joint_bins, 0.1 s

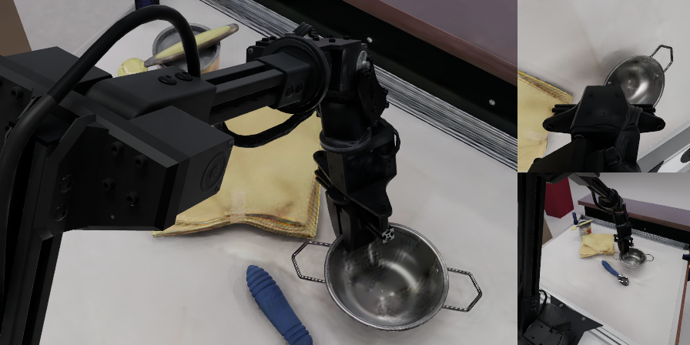R joints 1 31 3 -16 66 35, 353 -38 51, -16 -30 -94, -41 -84 34, 7. Camera 26 -170 621, 47 33 -82, 57 -82 0

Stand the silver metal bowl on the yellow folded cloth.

136 127 127 128 129 124 0
